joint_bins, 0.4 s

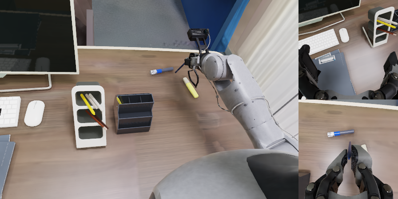R joints -47 -75 66 -78 -69 16 54, 647 -194 192, 77 6 -64, 7 -100 0, 6. L joints 102 -54 -145 -120 10 -31 -79, 354 448 365, 76 -32 -56, -36 -93 3, 121. Camera 20 205 835, 55 -25 -80, -18 -97 18

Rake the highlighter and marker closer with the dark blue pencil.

131 124 126 135 127 127 123 0 128 128 128 128 128 128 128 255
